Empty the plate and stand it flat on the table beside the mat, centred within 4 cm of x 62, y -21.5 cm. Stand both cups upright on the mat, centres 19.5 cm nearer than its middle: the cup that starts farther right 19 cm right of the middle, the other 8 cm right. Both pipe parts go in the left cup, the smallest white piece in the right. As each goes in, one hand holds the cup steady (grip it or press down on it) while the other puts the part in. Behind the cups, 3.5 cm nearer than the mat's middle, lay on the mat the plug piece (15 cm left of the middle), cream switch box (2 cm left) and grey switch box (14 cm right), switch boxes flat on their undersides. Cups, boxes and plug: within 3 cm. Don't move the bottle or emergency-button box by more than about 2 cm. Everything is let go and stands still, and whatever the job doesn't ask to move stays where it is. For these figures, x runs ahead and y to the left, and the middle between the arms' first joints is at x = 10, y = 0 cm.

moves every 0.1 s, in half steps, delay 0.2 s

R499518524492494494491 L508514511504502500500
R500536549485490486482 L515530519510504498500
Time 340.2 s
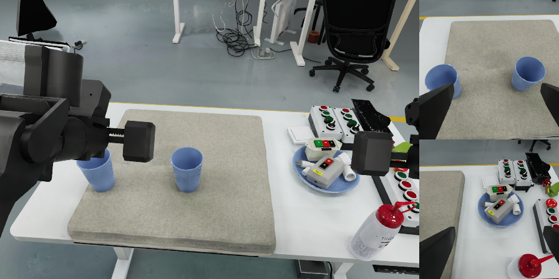C542 R577580334506560579600501491086 L457585346510566575599499488086

R498560573477484479482 L525550526517506497500
R497578586472480475482 L530562529521508497500
R496588588471476474482 L534572531523508498500
R493592584471476474491 L532572530524508497500
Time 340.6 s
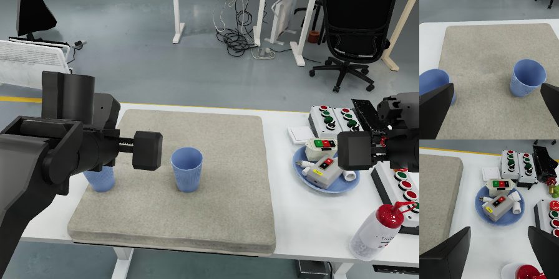C542 R577592347507571571599489502056 L462595350514558580599499484086

R490594576472476477482 L534574526522508496500
R490600571472476477482 L532574525522508496500
R488604563473474477482 L534572522520508497500
R487608561472472479500 L531570518520508497500
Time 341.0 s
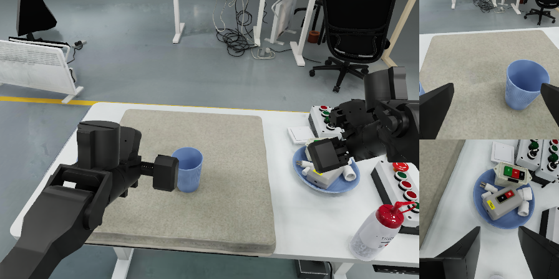C542 R575612363508582556594475523015 L468611356520545587598499478086

R484612553472472479493 L532568512521508495500
R485614546472472479500 L529566508521506495500
R490594533477476484500 L529562501521508495500
R490574524483482489500 L528558498520508497500
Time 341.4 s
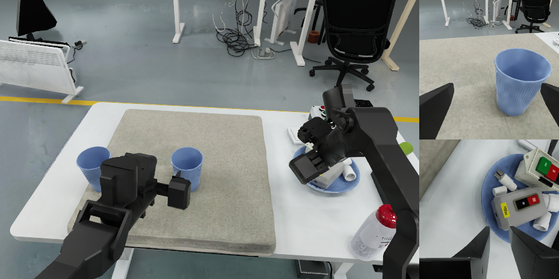C542 R572635373511591541583469546017 L475625358526531591596499473086

R494536512492490494500 L524552492518506496500
R498512504 L522548487519506494500
L517536484516506495500
L513524484513504497500
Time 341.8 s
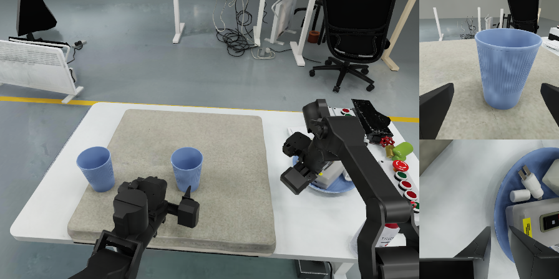C542 R570645376513593535577469556017 L480636357532518593595499468086

L507512490505502498500
L502504496
hold
hold
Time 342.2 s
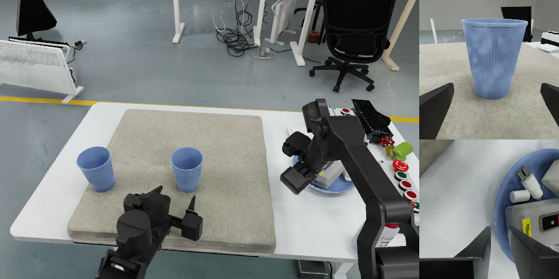C542 R571645376513593535577469556017 L482639355534513593594499466086

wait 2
R504514505 L506500519
R512530506 L514500539
R512548511 L521504560
R508558515 L524508571
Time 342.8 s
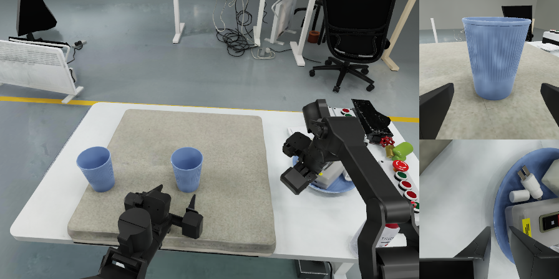C542 R572647376513593535577468556017 L483639359534513593594499466086

R505548516 L523508561
R505540512 L517506547
R501526507 L510504530
R502518505 L506504523
